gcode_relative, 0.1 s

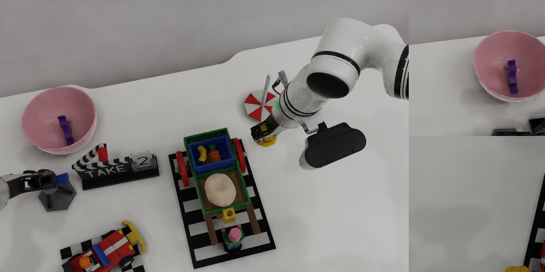R 448 -144 91, 25 5 -97, -18 98 0, 27. L 438 290 148, 50 -9 -86, -16 -99 1, 59. Camera 111 68 804, 45 -11 -89, -25 -97 0

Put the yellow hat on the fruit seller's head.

T1 G91 G1 X-12.8 Y6.8 Z7.2 A-0.1 B0.1 C2.7 S0.0
T2 G91 G1 X0.0 Y0.0 Z0.0 A0.0 B0.0 C0.0 S60.0
